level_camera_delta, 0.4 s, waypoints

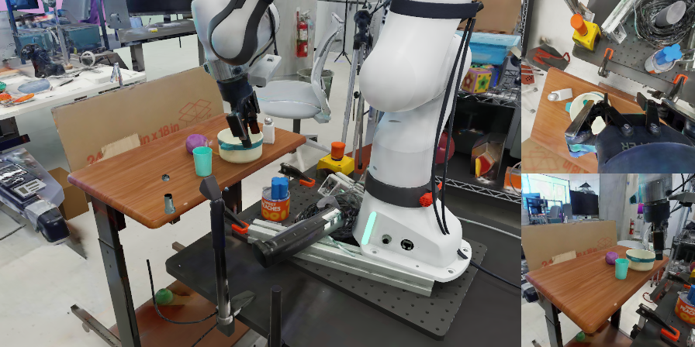R -20 413 955, 27 96 5, -26 12 -96, 66. Camera 509, 0 47 88, 100 0 0

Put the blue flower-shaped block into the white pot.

R544481390490550508499
